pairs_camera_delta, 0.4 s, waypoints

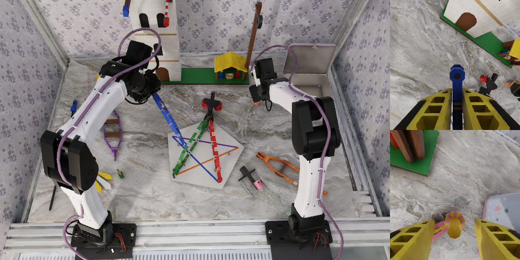R 272 -152 1117, 19 -11 98, 92 -33 -21, 50. L -142 -133 943, 16 1 99, 83 -55 -13, 10. Camera 953, -2 -49 -87

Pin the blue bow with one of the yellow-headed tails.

R: position x=+0 y=-1 z=+0 grip=-50 | L: position x=+0 y=+0 z=+0 rotation rx=+0.0 ry=+0.0 rz=-0.1 grip=-10
